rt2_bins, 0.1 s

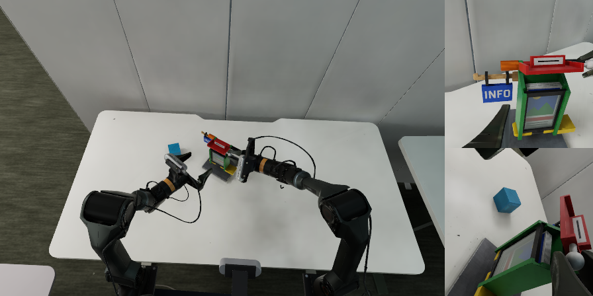R 418 13 195, 48 80 -36, 73 -14 67, 15. L 371 132 203, 75 -64 -18, -64 -77 7, 100. Camera -80 48 1042, 53 0 -85, 4 -100 3

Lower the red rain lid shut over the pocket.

0 127 128 127 125 123 127 218 128 128 128 128 128 128 0
